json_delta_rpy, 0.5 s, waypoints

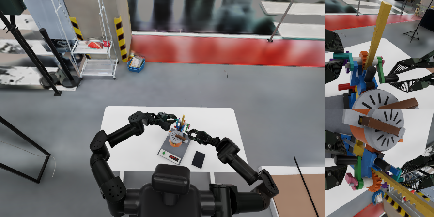R 496 -171 191, 56 57 -59, 83 -40 40, 18. L 579 -62 250, 36 -72 -59, -61 29 -74, 12. Camera -109 45 1399, 56 -1 -83, 2 -100 2

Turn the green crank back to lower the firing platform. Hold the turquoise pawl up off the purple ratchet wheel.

{"right": {"position": {"x": 3.0, "y": 4.2, "z": 17.5}, "rotation": {"roll": 0.1, "pitch": -0.7, "yaw": 0.1}, "grip": 0.00}, "left": {"position": {"x": -0.4, "y": -0.8, "z": 0.9}, "rotation": {"roll": -1.3, "pitch": -2.6, "yaw": 0.0}, "grip": 0.00}}
